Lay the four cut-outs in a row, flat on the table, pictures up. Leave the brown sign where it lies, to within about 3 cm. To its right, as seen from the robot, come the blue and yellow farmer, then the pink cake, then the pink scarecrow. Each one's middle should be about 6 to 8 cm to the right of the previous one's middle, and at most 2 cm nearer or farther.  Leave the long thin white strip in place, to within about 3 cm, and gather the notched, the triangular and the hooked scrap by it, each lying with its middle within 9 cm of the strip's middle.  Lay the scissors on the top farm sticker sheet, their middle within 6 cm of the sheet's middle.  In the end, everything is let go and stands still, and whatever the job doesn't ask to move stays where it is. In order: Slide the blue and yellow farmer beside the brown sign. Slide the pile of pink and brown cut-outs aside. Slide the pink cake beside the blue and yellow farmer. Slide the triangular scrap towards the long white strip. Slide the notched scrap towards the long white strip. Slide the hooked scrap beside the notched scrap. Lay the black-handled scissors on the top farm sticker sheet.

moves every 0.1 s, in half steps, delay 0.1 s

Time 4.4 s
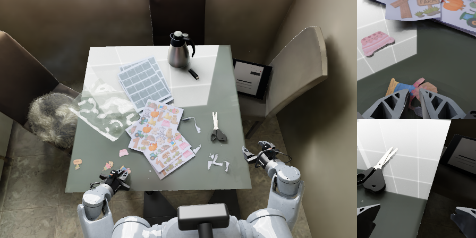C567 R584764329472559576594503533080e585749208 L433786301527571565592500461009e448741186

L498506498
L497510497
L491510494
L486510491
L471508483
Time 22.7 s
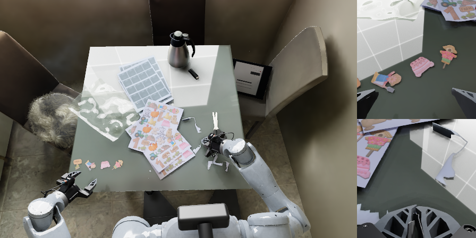C567 R529785341444570544561500579003e606744246 L396766290527571565592501461078e425726184

R509506533
R513506532e506488528
R517506533e508486526
R521508533
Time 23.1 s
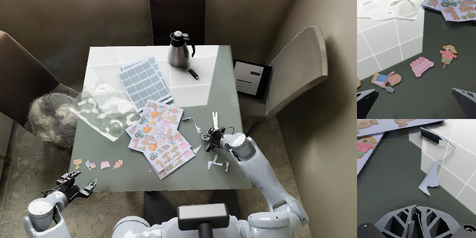C567 R530785347443570544561500579003e605743252 L396766290527571565592501461078e425726184

R520506531
R512506529
R508506530
R499506531
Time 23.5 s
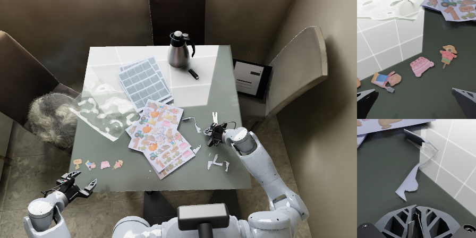C567 R532785354444570544561500579003e605742257 L396766290527571565592501461078e425726184

R493506531
R487506530
R484506527
R485506521
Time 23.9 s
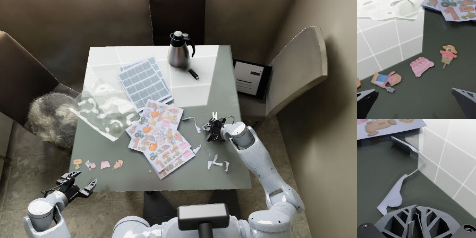C567 R530785360444570544562499579003e602742262 L396766290527571565592501461078e425726184

R487506513
R492500506
R496492499
R498478491
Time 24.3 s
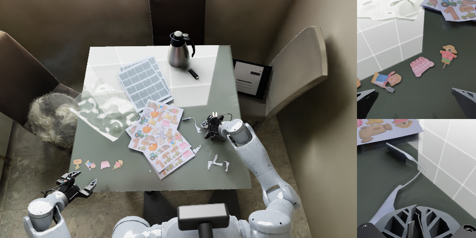C567 R529785363444571544562499579003e601741265 L396766290527571565592501461078e425726184

R497464485
R497456467e526490483
R497456448e533492471
R498462446
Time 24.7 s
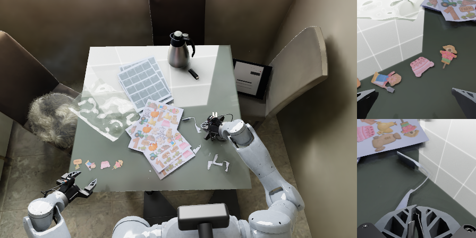C567 R528777356445571544562500579003e604740262 L396766290527571565592501461078e425726184

R498468454
R499482475
R500494492
hold
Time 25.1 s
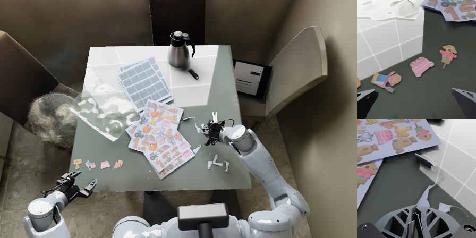C567 R527773350444571544561500579003e608740257 L396766290527571565592501461078e425726184

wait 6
R500510471500494500500e517494481
R495534403502480498500e551478444
R487550339500470498500e574460418
R482546344494472499500e560460432
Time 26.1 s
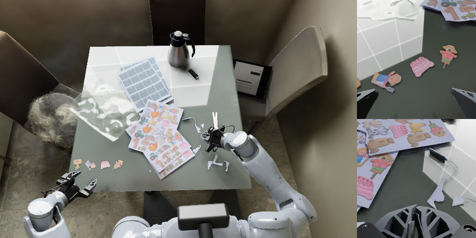C567 R527776339441569541555498584003e612738253 L396766290527571565592501461078e425726184

R490524418494486501500e527480469
R499508477
hold
hold
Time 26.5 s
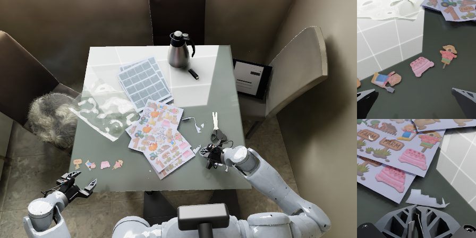C567 R525780324437571533547500588003e618734245 L396766290527571565592501461078e425726184

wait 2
R491502502
R485506505
R482510506
R482512506
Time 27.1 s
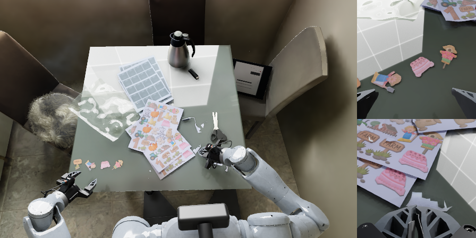C567 R523781325437570533547500588003e617735246 L396766290527571565592501461078e425726184

R484514507
R484514507
R487514505e495500515
R489514504e499498514
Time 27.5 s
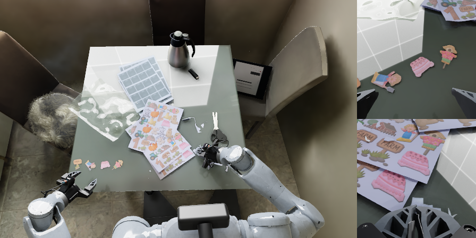C567 R521784326437570533547500588003e615736247 L396766290527571565592501461078e425726184

R496512501
R500512500
R505508507
R510506512
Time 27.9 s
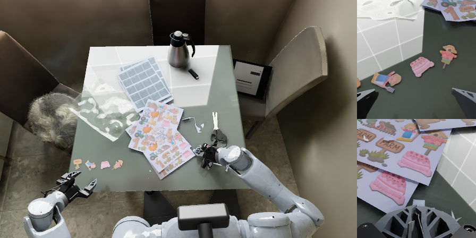C567 R520785326437570533547500588003e615736249 L396766290527571565592501461078e425726184

R514506521
R514506528
R510506531
R502506529
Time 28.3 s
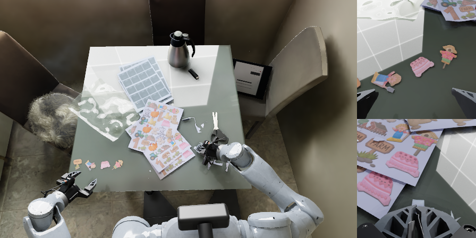C567 R521785330437570533547500588003e615736251 L396766290527571565592501461078e425726184

R493506529
R490506528
R482506527e482502533
R474506525e480502534
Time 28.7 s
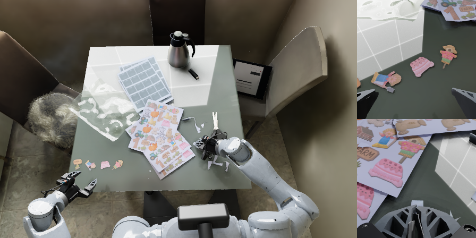C567 R520785336437570534547500588003e612737256 L396766290527571565592501461078e425726184

R472506524
R472506523
R475508527
R478508532
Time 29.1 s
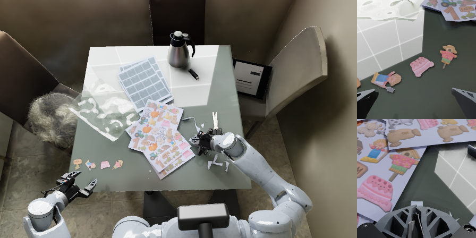C567 R514785341437570534547500588003e607738262 L396766290527571565592501461078e425726184

R482506537
R483506541
R485506542
R485508540
